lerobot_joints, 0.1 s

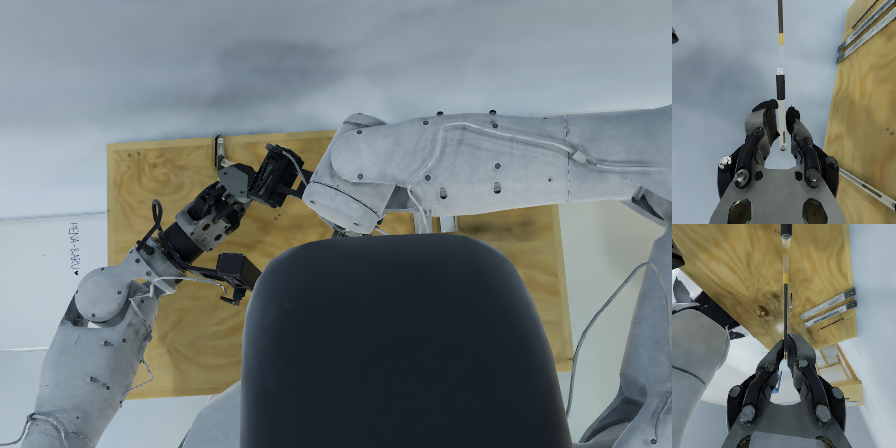R joints 8 -69 -13 -108 1 28 79, 299 -25 217, -1 -1 -100, 87 -50 -1, 3. L joints 94 -65 -70 -84 139 16 43, 369 108 150, 61 -79 5, -26 -26 -93, 10. Camera 132 13 1259, 15 -1 -99, -7 -100 0
{"right_j1.pos": 7.9, "right_j2.pos": -69.4, "right_j3.pos": -13.2, "right_j4.pos": -108.0, "right_j5.pos": 1.0, "right_j6.pos": 28.2, "right_j7.pos": 79.1, "right_grip.pos": 3, "left_j1.pos": 94.4, "left_j2.pos": -65.0, "left_j3.pos": -70.3, "left_j4.pos": -84.1, "left_j5.pos": 138.8, "left_j6.pos": 16.3, "left_j7.pos": 43.3, "left_grip.pos": 8}

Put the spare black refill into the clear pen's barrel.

{"right_j1.pos": 9.9, "right_j2.pos": -70.5, "right_j3.pos": -14.7, "right_j4.pos": -107.4, "right_j5.pos": 3.7, "right_j6.pos": 28.2, "right_j7.pos": 77.1, "right_grip.pos": 0, "left_j1.pos": 94.4, "left_j2.pos": -65.0, "left_j3.pos": -70.3, "left_j4.pos": -84.1, "left_j5.pos": 138.8, "left_j6.pos": 16.3, "left_j7.pos": 43.3, "left_grip.pos": 0}
